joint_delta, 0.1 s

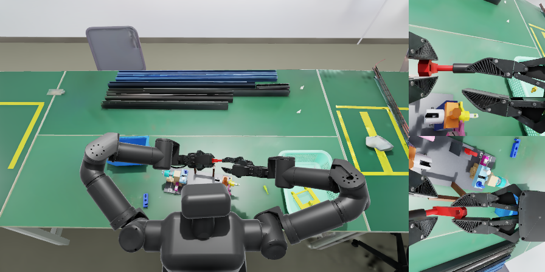R joints 28 -117 -6 -140 -47 5 -3, 392 -101 265, 44 65 -62, 85 -9 51, 30. L joints 61 141 54 -129 70 25 7, 413 -36 249, 35 -62 -70, -90 -2 -43, 26. Camera -161 -12 1384, 54 1 -84, 1 -100 -1

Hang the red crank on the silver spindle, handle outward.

R533443439526458511531501 L497504493485480509520474
